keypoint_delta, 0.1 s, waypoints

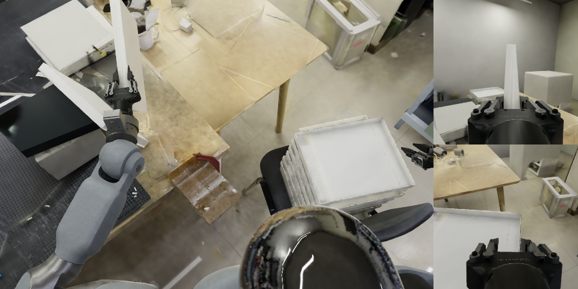R 602 984 532, -27 62 74, 95 3 32, 42. L -263 782 672, -12 4 99, 99 -4 12, 28. Camera 1115, 0 88 48, 100 0 0

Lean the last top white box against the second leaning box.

R498508495510505505522503499 L480499517431540487489544485
